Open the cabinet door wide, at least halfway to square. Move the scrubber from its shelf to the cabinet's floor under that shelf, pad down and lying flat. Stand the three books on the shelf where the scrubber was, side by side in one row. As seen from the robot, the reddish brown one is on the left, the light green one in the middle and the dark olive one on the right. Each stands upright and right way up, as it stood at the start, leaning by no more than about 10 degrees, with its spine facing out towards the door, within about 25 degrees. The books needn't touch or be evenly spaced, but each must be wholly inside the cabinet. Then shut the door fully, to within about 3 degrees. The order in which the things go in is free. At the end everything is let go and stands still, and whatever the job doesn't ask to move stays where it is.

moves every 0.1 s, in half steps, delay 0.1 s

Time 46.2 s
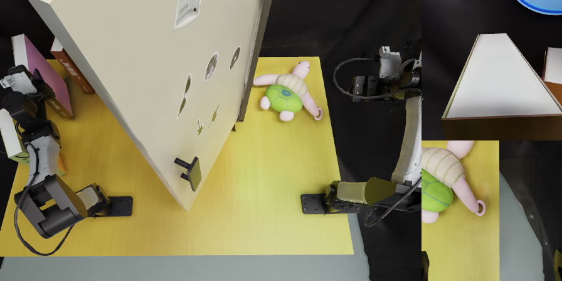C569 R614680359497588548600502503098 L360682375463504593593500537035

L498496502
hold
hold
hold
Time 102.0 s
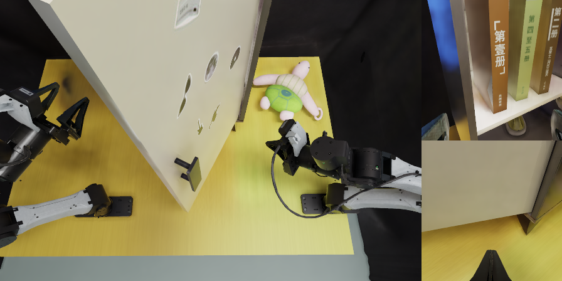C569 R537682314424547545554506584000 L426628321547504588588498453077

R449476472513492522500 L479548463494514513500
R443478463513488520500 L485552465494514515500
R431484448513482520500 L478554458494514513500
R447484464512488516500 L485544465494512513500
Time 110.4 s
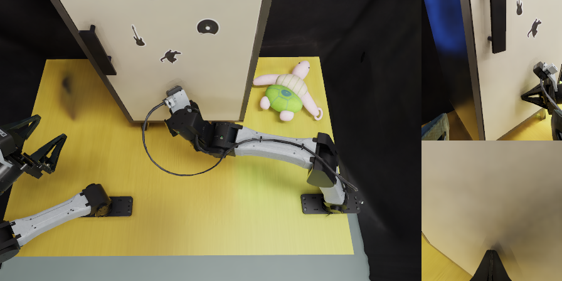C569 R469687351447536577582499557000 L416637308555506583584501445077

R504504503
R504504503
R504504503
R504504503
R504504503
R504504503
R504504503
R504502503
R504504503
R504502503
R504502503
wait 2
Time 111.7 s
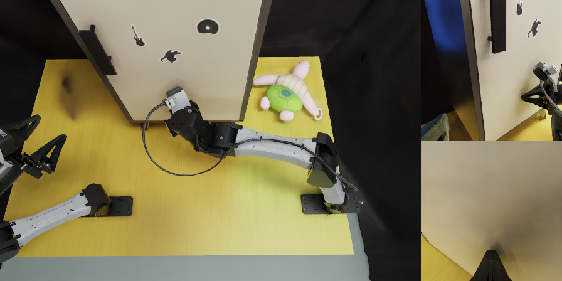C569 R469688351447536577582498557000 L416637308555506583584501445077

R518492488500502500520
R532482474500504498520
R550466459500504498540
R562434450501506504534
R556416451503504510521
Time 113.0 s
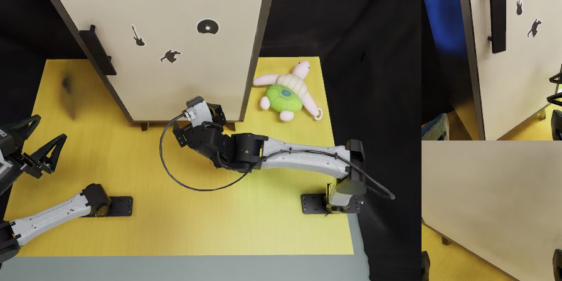C569 R486679339454537581585494552097 L416637308555506583584501445077

R494468469497488510500
R492466469497488510500
R492466473498490512500
R495468479499492510500
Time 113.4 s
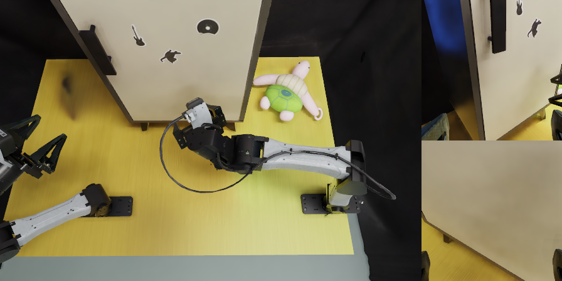C569 R485678337452537579584495554097 L416637308555506583584501445077

R495478489499494508500
R494486497499496506500
R494494499
R494494501
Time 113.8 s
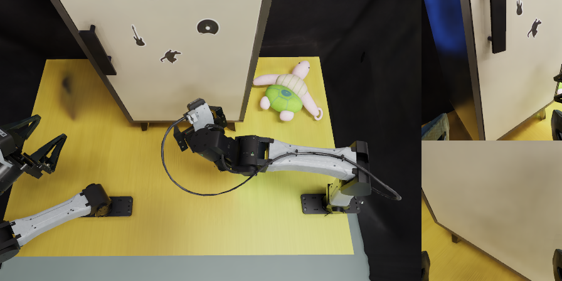C569 R485676335449536578583497556097 L416637308555506583584501445077

R496494501
R497496504
R497496504
hold
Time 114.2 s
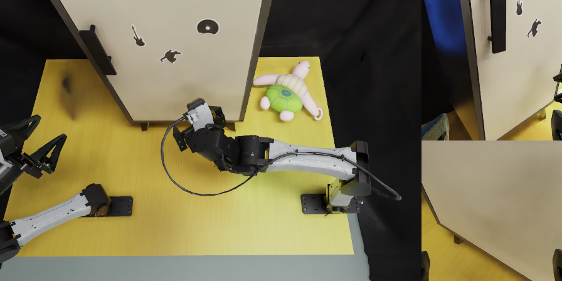C569 R485675335448536578583498556097 L416637308555506583584501445077

hold
hold
R500504500
R500504500
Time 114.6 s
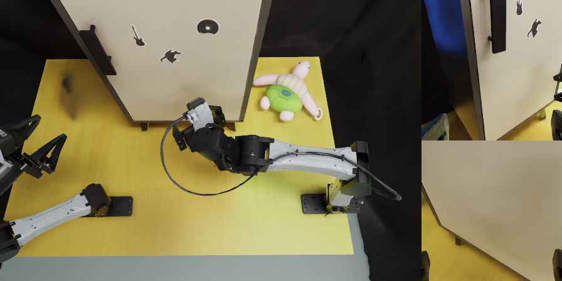C569 R485674335448535578583499556097 L416637308555506583584501445077

R500504500
R500504502
R500504500
R500504500
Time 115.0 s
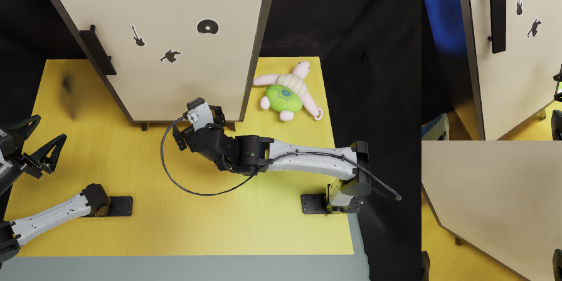C569 R485674335448535578583499556097 L416637308555506583584501445077

R500504500
R500504502
R500504500
R500504500
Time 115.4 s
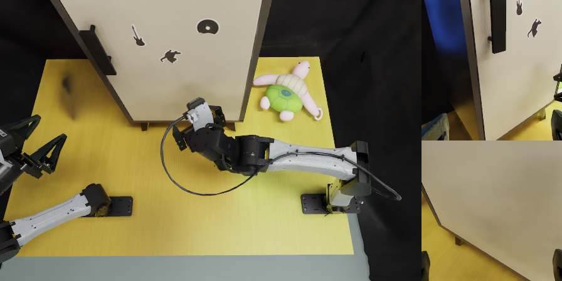C569 R485674335448535578583499556097 L416637308555506583584501445077

R500504500
R500504500
hold
R500504500
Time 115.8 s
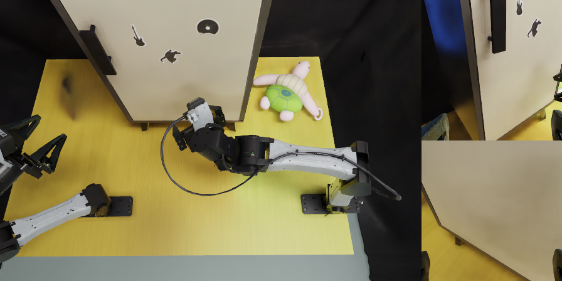C569 R485674335448535578583499556097 L416637308555506583584501445077

R500504502
R500504502
R500504500
done
